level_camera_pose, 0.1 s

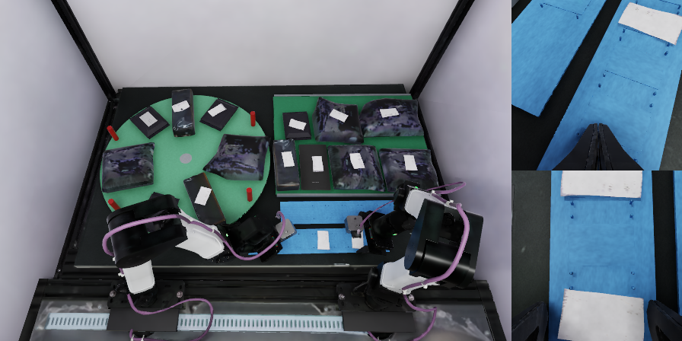R 281 948 322, -48 87 -3, -2 2 100, 67. L 60 949 326, 67 68 30, 40 2 -92, 0. Camera 965, -2 86 51, 100 2 0
R570737330452587497498502600067 L515737332567568530540502408000

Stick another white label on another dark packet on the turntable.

R571738331453588497497501600064 L513740330564571528539501408000
